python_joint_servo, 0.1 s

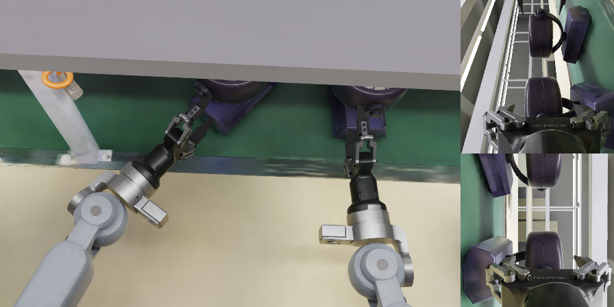R joints -68 67 13 92 -69 -9 6, 621 -230 156, 99 10 0, 0 1 100, 100. L joints 58 -66 -5 -83 67 -17 -7, 626 39 158, 77 -64 0, 0 1 -100, 101. Camera 157 -19 1151, 36 2 -93, 5 -100 0
right.servo_j([-1.193, 1.171, 0.234, 1.611, -1.208, -0.161, 0.100])
right.gripper.move(0.100)
left.servo_j([1.020, -1.145, -0.094, -1.440, 1.164, -0.295, -0.125])
left.gripper.move(0.101)

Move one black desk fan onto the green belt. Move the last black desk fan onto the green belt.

right.servo_j([-1.260, 1.139, 0.259, 1.715, -1.197, -0.178, 0.069])
right.gripper.move(0.102)
left.servo_j([1.072, -1.099, -0.124, -1.539, 1.129, -0.294, -0.089])
left.gripper.move(0.102)
